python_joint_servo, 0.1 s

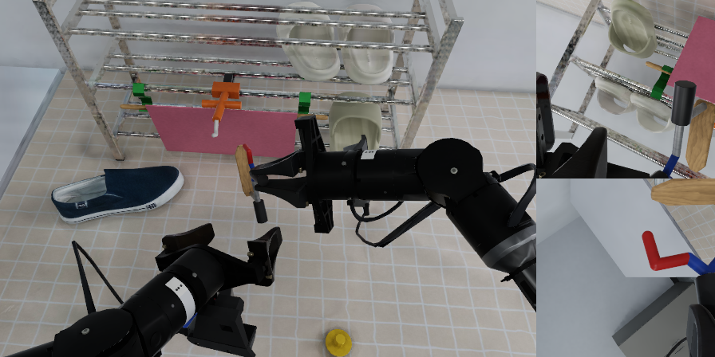R joints 27 94 -89 58 53 50, 317 40 334, 20 89 -41, -56 -24 -79, 14. L joints -64 63 -51 58 40 84, 254 69 284, 81 -39 -44, 21 89 -41, 99. Camera 10 11 764, 58 5 -81, 8 -100 0
right.servo_j([0.479, 1.634, -1.546, 1.019, 0.925, 0.871])
right.gripper.move(0.014)
left.servo_j([-1.122, 1.092, -0.896, 1.013, 0.702, 1.469])
left.gripper.move(0.099)

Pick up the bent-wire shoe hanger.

right.servo_j([0.480, 1.631, -1.548, 1.022, 0.922, 0.868])
right.gripper.move(0.000)
left.gripper.move(0.100)
